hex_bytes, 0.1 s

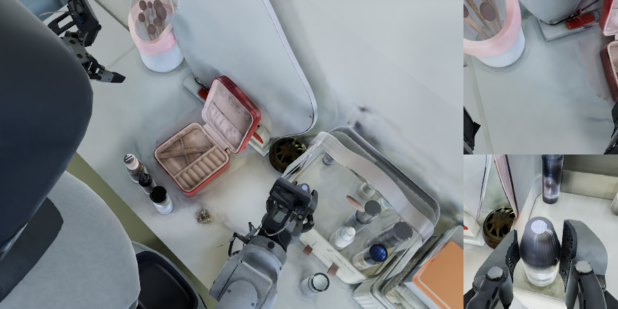R 145 838 247, 51 26 82, 85 0 -53, 35. L -261 796 541, 71 58 40, 50 -1 -87, 121. Camera 1021, 0 93 36, 100 0 0

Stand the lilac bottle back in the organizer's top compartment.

8008008008008008009A2800800800800800800000
